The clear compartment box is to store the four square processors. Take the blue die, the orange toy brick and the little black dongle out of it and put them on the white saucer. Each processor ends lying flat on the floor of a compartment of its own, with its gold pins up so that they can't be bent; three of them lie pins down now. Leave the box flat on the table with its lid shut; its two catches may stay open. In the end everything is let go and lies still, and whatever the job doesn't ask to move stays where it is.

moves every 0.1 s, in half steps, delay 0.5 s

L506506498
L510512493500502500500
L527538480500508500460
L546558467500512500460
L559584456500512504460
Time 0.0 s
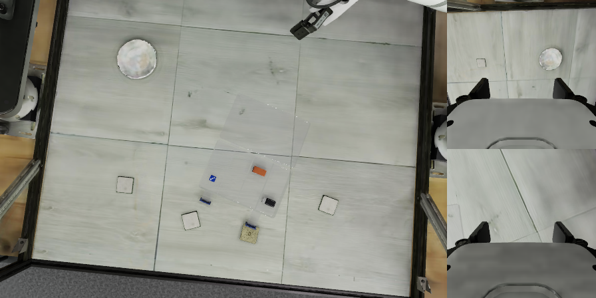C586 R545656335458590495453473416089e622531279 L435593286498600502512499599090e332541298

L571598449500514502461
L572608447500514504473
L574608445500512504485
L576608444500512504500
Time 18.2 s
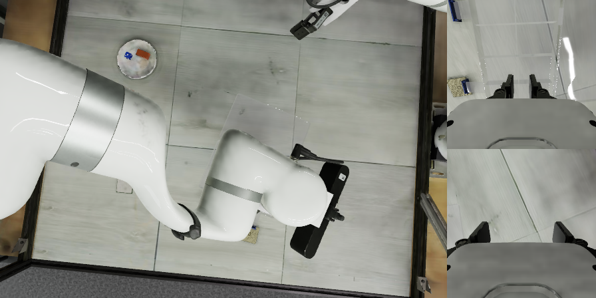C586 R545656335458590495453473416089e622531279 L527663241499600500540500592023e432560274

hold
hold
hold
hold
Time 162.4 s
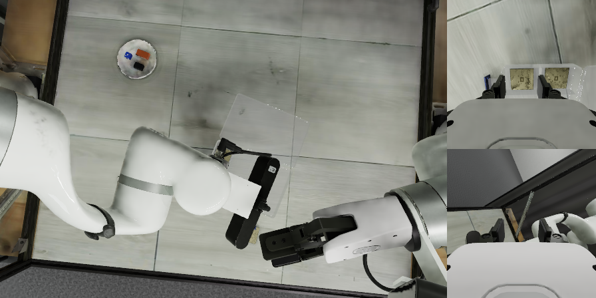C586 R517599221409525469537584460051e631528263 L495666245500600500540500592048e411542272

R491568493516500469500 L375506493500586502500
R495560492516500471500 L379512493502576502500
R499556488514500471500 L385518492502566500500
R507560479514502465500 L403524495500544500500
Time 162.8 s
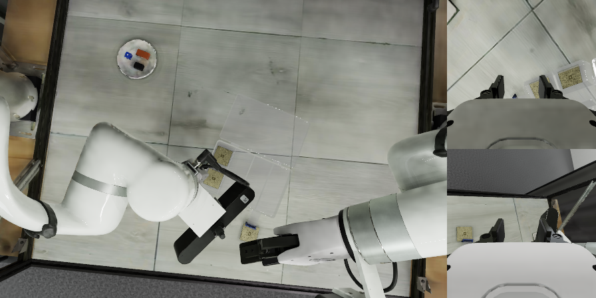C586 R515624213429561466570567475051e627529261 L480662243501600499576500565052e401535277

R511570481517502459500 L424526497500524502500
R509572485517508455500 L452520501502512502500
R509572487519514451500 L474512500
R509558485517512457500 L492504501
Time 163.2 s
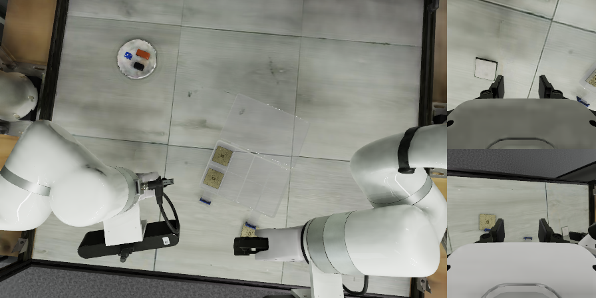C586 R515640212447582476585550483051e619532261 L456664241501600499600499509052e389530282

R503544486512512465500 L496502500
R499526490507508479500
R496514494503504490500
R500504498
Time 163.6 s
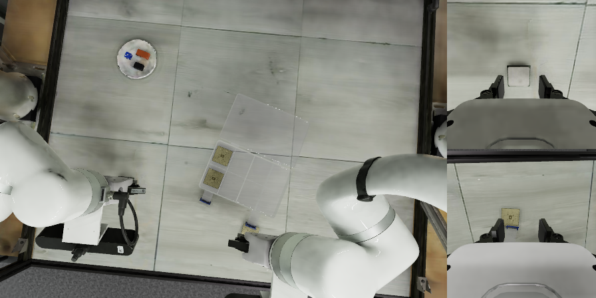C586 R519656211477597490596521482051e609536260 L443668240500600499600500492052e384529284

hold
hold
hold
R498502502
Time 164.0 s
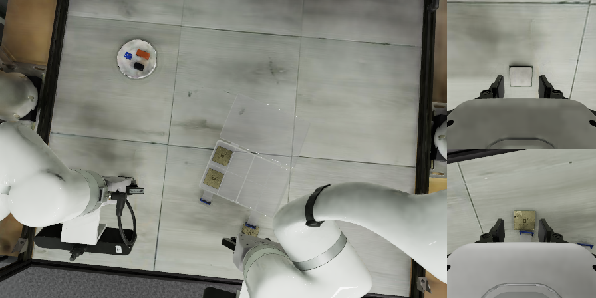C586 R520664209499600499597501476051e598544256 L443668240500600500600500492052e383529284

R496506506
R495518510
R495528514
R497536512
R500538506
R502532502
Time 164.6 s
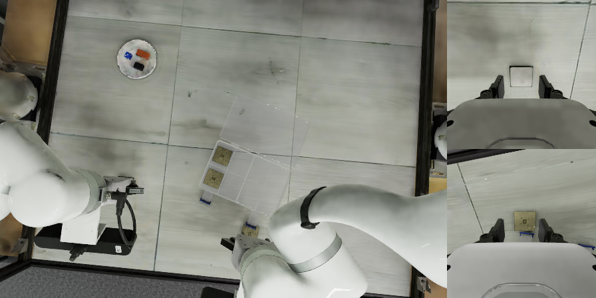C586 R520665209500600499597500475051e597545256 L443668240500600500600500492052e383529284

R502524500
R500514502
R500508502
R500504500500500502478
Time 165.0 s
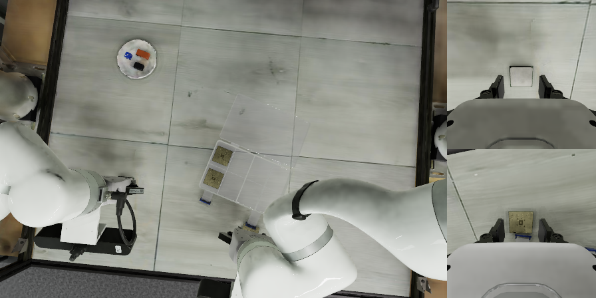C586 R519670211500600499597500475051e595547256 L443668240500600500600500492052e383529284

R500502500500500500478
R502500502500498500485
R500500500500500500491
R502500500500500500491
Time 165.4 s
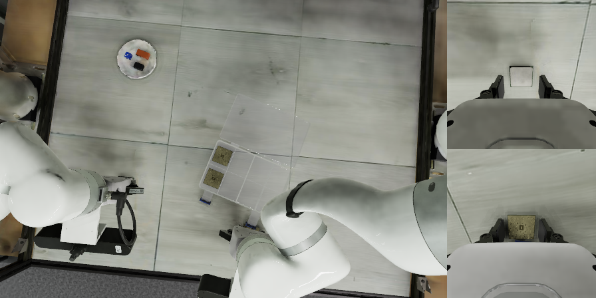C586 R519674211500600500597500475051e593549255 L443668240500600500600500492052e383529284

R500500500500500500491
hold
hold
hold
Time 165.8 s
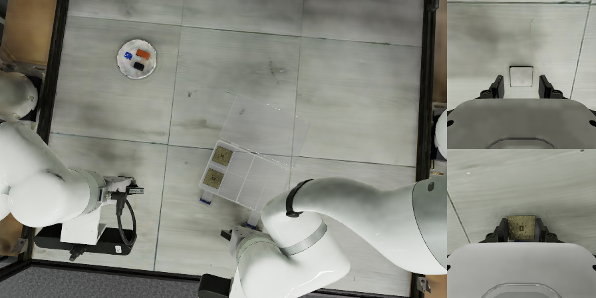C586 R519675211500600499597500475040e593549255 L443668240500600500600500492052e383529284

hold
R500500498 L500502500
R498500496 L500506500
R495498490 L500518500
R493498484 L498528500
R493492480 L498528502
R492486478 L498526502
R493468486 L498516500
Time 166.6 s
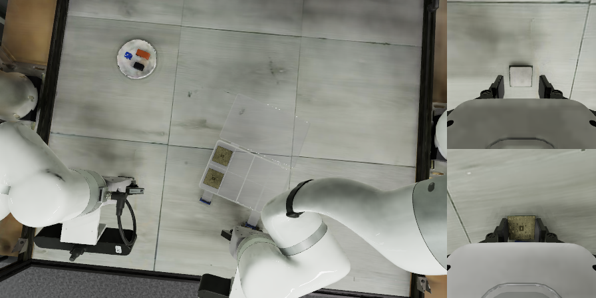C586 R519675211500600500597500475040e593549255 L443668240501600499600499492052e384529284

R494454494 L498508500
R496450530500504502490 L500502500500500500479
R500458560500508502490 L500502500500500500479
R507480600500512500490 L502500500500500500484
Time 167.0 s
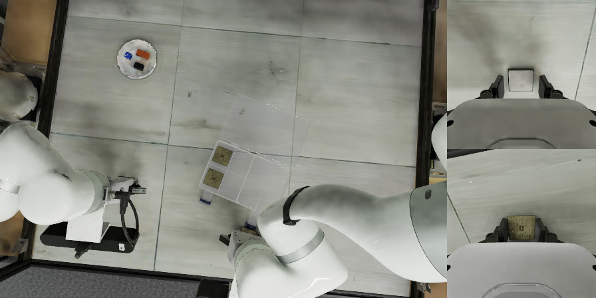C586 R518674208500600500597500475040e592549254 L443673240501600499600499492052e387530281

R509496620500514500490 L500500500500500500491
R510514608502514498490 L500500500500500500491
R510520578500512500490 L500500500500500500491
R507522540500506500490
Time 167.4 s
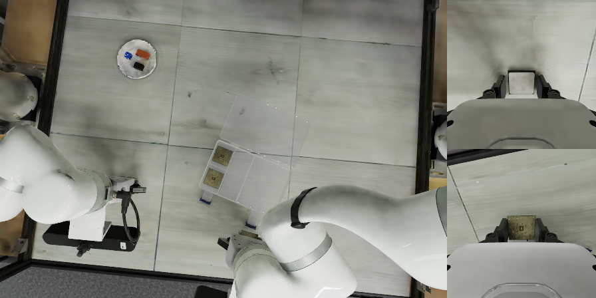C586 R517665211500600500597500474040e596546256 L443674240500600500600500492043e389531280

R505522520
R502516502
R502510500
hold
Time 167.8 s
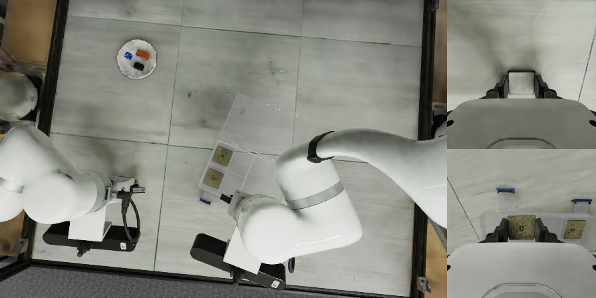C586 R518665231499600499594500465040e600541262 L443674240500600500600500492040e389531280

hold
hold
hold
R500500500500500500514
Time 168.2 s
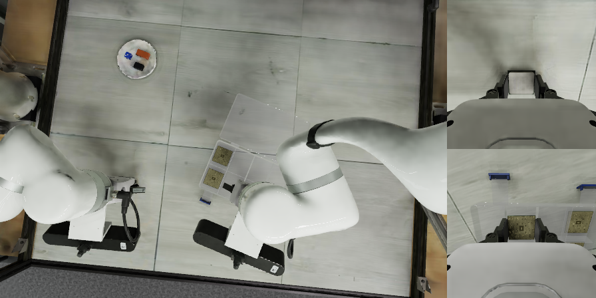C586 R519669235500600500593500464040e599542263 L443674240500600500600500492040e389531280

R500500500500500500508
R500500500500500500505
hold
hold
hold
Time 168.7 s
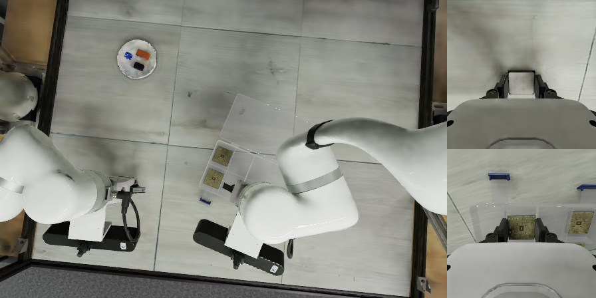C586 R519669235500600500593500464041e599542263 L443674240500600500600500492040e389531280

R500496500
R500490500
R494474502498508506500 L500496500
R488462505495514512500 L500492500
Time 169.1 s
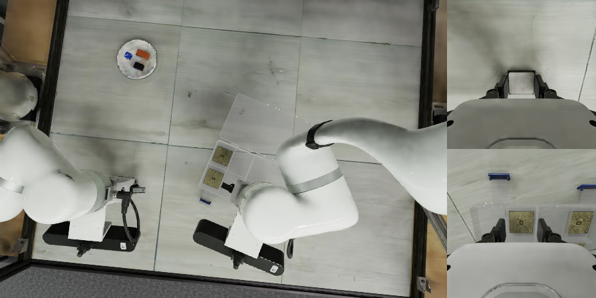C586 R519669235500600500593500464048e599542263 L443674240500600500600500492040e389531280

R477454518488532529506 L506476504498500498490
R468452526483548541506 L510460505498498496490
R471450540475558548505 L533442516493490488490
R469446544468564554500 L552430524487484481490
R480436558462564555500 L579426538482478471490
R486428563460560553500 L594426547479476463490
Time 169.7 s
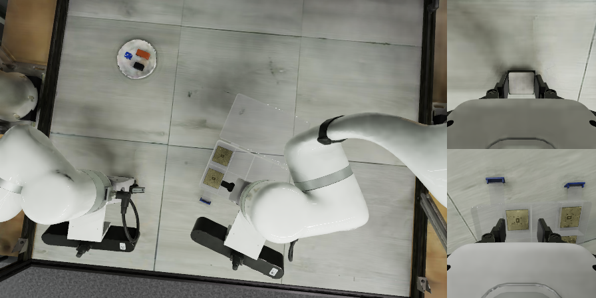C586 R516663235491600496589507455048e603539264 L442673240500600500600500492040e387530281

R495414571454558553500 L598426555479474457490
R503406568450552554500 L598424553479476453490
R514400577450546552500 L596424553480478449490
R522396577450540552500 L594422555480478447490
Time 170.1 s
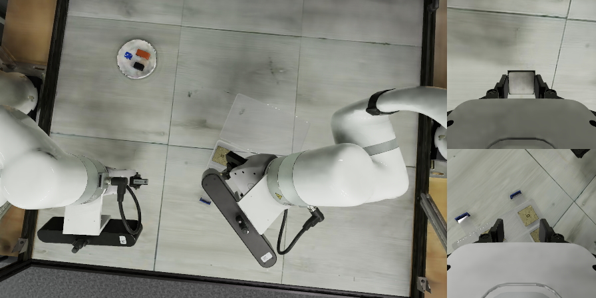C586 R506649242449585489553521418053e613534265 L451661244511599493599489500040e378528288

R532398580452534552500 L584420556482482447490
R538402580453530549500 L583420562484480447490
R537420570463522541500 L577416565488480445490
R534434556472516532500 L573414561490484443490
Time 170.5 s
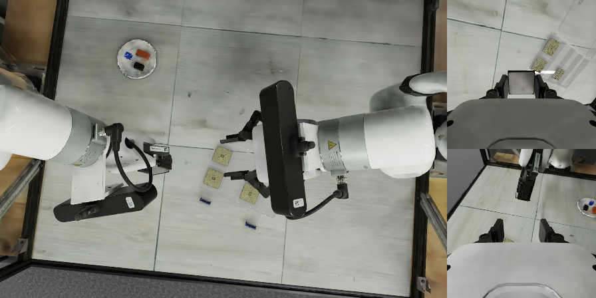C586 R503627257414551492508498400053e615532267 L473644253546587482588458521040e371528294

R521464537483510517500 L564412558490486443490
R511484519493504509500 L559412562494484442490
R505492508 L543426547497488452490
L535444536497492462490
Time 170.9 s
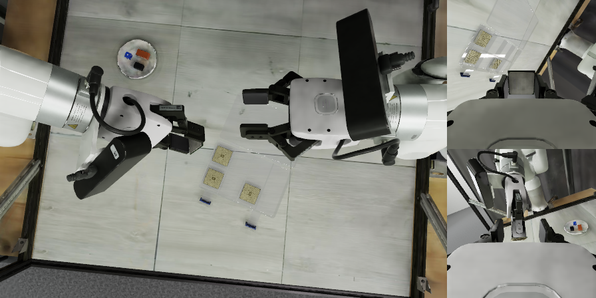C586 R510603273401512503492461408053e614533270 L492623264580556481559429539040e378529294

L522464523498494476490
L511486511499498490490
L504494502
L502500504
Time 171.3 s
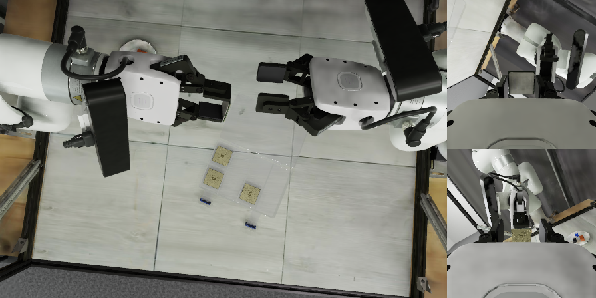C586 R514596280400500509493450414053e613533271 L505602276598515488519415549040e395532286

hold
hold
hold
R498502500
